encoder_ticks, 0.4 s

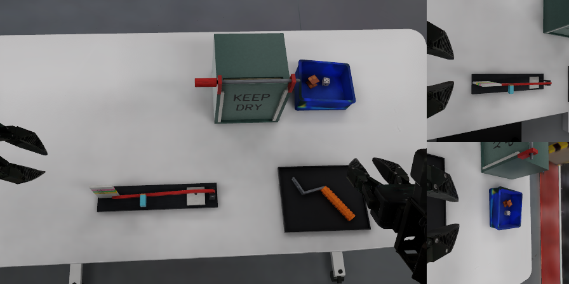R joints -33 -94 68 -138 -91 -1 -42, 419 -317 154, 76 2 -65, 2 -100 0, 34. L joints -66 78 -74 -101 27 15 -67, 423 306 154, 1 -51 -86, -100 -3 0, 34. Camera 174 11 858, 38 -4 -92, -2 -100 4
1671,978,2826,481,1017,2033,1565,34,1299,2932,1208,903,2359,2215,1284,34

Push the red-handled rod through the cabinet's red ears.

done
